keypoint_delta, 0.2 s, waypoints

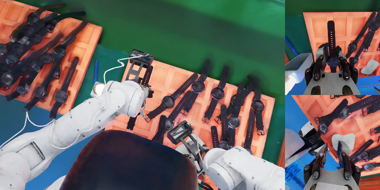R 130 1117 70, -38 90 21, 78 19 59, 31. L 3 1142 290, 23 90 36, 94 -10 -34, 19. Camera 1218, 0 97 22, 100 0 0

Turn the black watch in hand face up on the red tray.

R524487510464470521477490511 L497471514514492496551495483
